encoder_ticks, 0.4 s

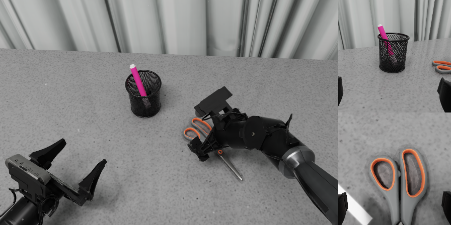R joints 19 95 -64 25 33 -44, 380 -123 45, 41 38 -83, 68 -74 -1, 100. L joints -26 71 -8 3 -57 -3, 278 159 105, 88 -47 -6, -47 -88 0, 99. Camera 8 -45 669, 57 3 -82, 5 -100 0
2266,3129,1323,2338,2427,1553,100,1754,2861,1957,2087,1396,2010,99

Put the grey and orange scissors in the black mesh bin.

2281,3222,1271,2372,2378,1524,100,1754,2861,1957,2087,1396,2010,100
